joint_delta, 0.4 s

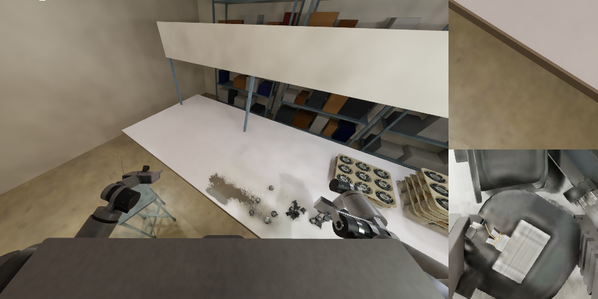R joints 130 -78 107 29 2 -82 19, 308 -604 22, -16 13 -98, 64 77 0, 34. L joints -82 -88 111 -116 18 62 -22, 508 421 244, 75 -1 -66, -1 -100 1, 78. Torso joints 140. Base. Camera 80 -1 890, 69 0 -72, 0 -100 1

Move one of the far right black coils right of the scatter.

R480496500606503418504466 L500500500500500500500499 B500500500
